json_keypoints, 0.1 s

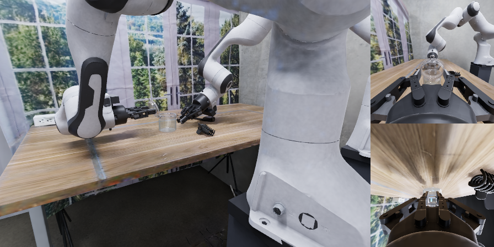R 600 101 40, 0 85 -53, -100 0 0, 22. L 598 262 102, 1 -100 6, -100 -1 1, 62. Camera -155 570 250, 81 -52 -25, -54 -84 0
{"right": {"points": [600.3, -0.2, 104.3, 621.4, 101.5, 40.4, 578.9, 101.4, 40.5]}, "left": {"points": [597.2, 382.2, 95.2, 557.5, 262.0, 102.2, 639.0, 262.7, 101.5]}}

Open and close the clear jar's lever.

{"right": {"points": [598.3, 1.3, 104.5, 613.5, 102.9, 40.6, 581.5, 102.8, 40.7]}, "left": {"points": [597.4, 384.0, 98.7, 563.1, 264.1, 105.8, 632.6, 264.3, 105.5]}}
